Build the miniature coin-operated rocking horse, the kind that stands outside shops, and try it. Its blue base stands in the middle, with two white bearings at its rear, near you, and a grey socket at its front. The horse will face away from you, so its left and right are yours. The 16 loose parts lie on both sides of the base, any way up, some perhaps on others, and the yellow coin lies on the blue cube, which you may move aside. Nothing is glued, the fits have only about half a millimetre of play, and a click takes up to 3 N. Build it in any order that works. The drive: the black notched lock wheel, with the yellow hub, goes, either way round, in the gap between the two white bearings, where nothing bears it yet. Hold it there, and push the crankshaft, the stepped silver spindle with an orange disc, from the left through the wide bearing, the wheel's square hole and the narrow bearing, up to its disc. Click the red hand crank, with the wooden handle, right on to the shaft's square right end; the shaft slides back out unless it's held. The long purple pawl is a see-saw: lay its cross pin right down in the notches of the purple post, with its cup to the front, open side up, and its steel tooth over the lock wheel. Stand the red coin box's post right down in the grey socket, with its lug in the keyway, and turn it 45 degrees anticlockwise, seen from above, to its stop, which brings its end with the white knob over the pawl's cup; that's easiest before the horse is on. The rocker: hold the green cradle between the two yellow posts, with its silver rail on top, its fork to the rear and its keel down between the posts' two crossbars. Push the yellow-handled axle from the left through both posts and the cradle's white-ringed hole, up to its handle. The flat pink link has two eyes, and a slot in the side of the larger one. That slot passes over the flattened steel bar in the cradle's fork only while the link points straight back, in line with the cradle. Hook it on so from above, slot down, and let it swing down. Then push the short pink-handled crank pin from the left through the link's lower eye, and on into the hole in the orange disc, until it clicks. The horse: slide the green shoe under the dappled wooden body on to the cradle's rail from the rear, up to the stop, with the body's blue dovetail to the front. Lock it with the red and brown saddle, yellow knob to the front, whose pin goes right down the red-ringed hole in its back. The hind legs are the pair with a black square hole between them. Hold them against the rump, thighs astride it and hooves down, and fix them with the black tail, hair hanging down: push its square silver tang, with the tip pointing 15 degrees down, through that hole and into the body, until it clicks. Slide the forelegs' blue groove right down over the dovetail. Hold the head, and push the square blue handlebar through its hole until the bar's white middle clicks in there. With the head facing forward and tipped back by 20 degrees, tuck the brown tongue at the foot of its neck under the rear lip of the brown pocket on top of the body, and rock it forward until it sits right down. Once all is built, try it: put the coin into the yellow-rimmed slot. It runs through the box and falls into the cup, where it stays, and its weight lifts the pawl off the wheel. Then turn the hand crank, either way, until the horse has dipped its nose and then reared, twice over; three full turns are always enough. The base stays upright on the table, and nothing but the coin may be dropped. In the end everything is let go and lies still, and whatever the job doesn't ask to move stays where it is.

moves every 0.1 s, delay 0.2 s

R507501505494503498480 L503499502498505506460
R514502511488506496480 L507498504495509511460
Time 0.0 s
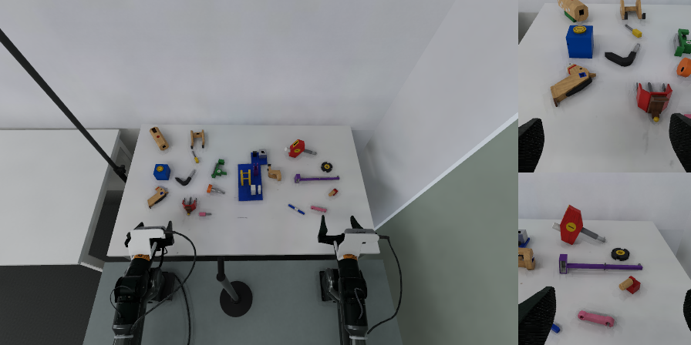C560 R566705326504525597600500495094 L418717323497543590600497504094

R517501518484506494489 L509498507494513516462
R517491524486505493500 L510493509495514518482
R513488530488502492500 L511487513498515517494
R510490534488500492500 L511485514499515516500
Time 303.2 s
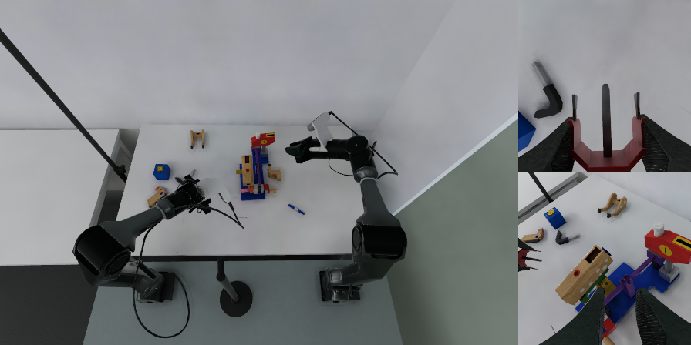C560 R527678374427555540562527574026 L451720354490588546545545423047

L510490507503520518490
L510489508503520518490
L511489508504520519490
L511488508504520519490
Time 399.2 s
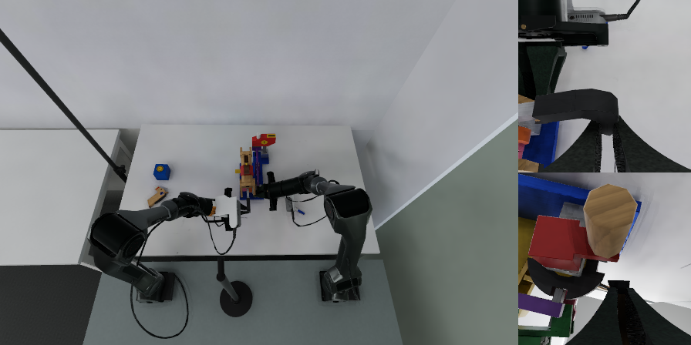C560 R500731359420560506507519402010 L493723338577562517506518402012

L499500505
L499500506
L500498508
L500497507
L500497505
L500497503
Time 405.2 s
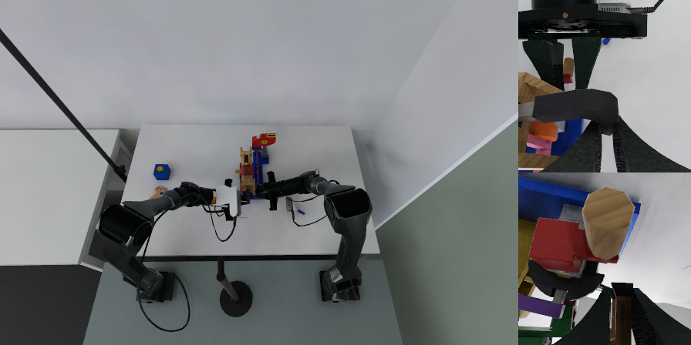C560 R500730359420560507506519402018 L492723347577562516506518402012

L500500498
L500500498
L500500498
L500500498
L501500498
L501500498
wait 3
R506495499
R513490499
R518487498
R520488498
R516491498
R513493498 L500497501498500500490
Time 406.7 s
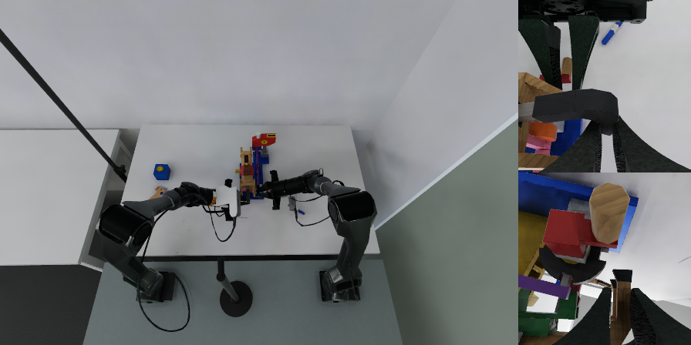C560 R504727359421560507506520402018 L492723347577562516506518402012

R511494498 L500496501497499500490
R510495498 L500495502496499500490
R507498499 L500494502496500501490
R504500500 L500492503495500501490
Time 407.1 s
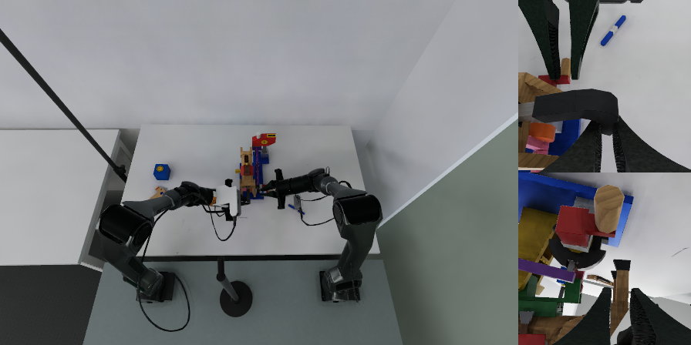C560 R507724358420560507506520402018 L493723346577562515507515401012

R503501500 L500492504496500501490
R502501500 L500493505497499500490
R502501500 L500495507
R502501500 L500496509
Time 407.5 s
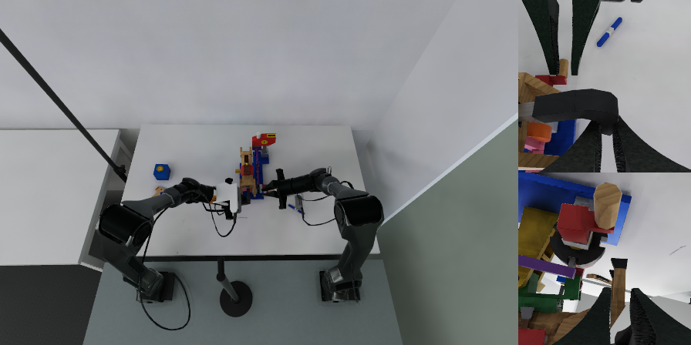C560 R508724358420560507506520402018 L493721346577563511506509401012

R502501500 L500497509
L500498508
L500498508
L500498508
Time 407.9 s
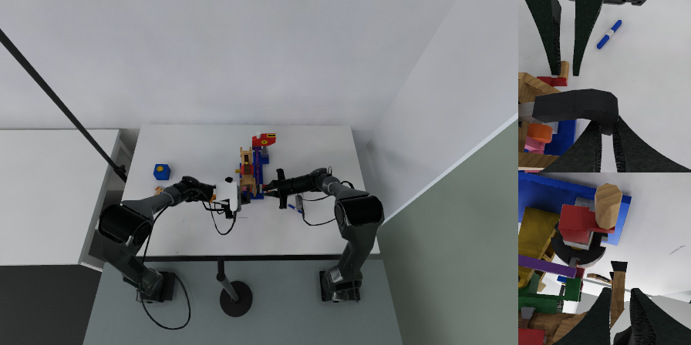C560 R508724358420560507506519402018 L493721346577563510506509401012

L500498507
L500499506
L500499505
L499499504
